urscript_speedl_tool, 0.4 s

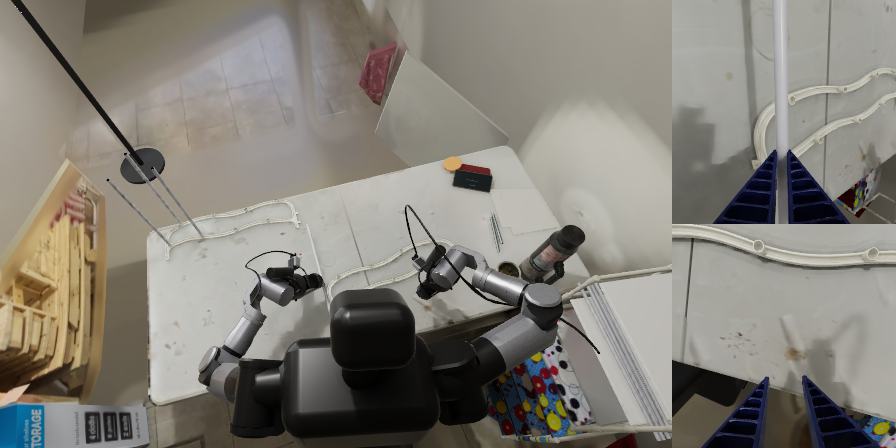R 298 1326 425, -11 99 6, 84 6 54, 33. L -82 1349 473, 48 79 37, 79 -58 20, 11. Camera 1447, -2 88 47, 100 2 0

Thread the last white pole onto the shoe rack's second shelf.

speedl(in_tool([0.234, -0.143, 0.013, 0.23, -0.05, 0.36]), a=5) # right
rq_move(173) # right
speedl(in_tool([-0.106, 0.226, 0.139, -0.63, 0.06, -0.21]), a=5) # left
rq_move(240) # left
